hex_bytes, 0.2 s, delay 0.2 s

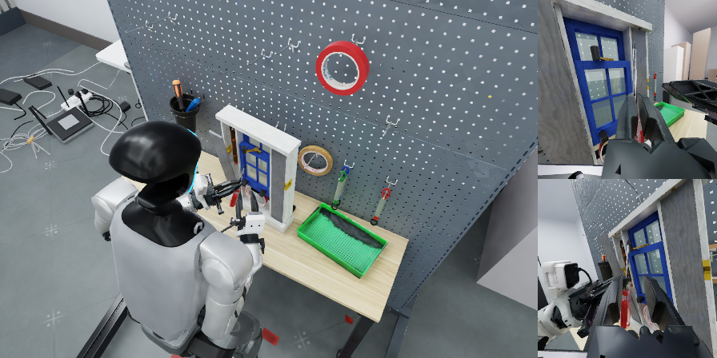R -60 774 579, -10 -37 92, 96 23 19, 27. L -86 783 628, 92 -28 29, 32 8 -94, 5. Camera 1014, 0 77 64, 100 0 0

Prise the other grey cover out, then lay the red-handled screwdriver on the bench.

8038047FF800800800A97800800800809806800FFF
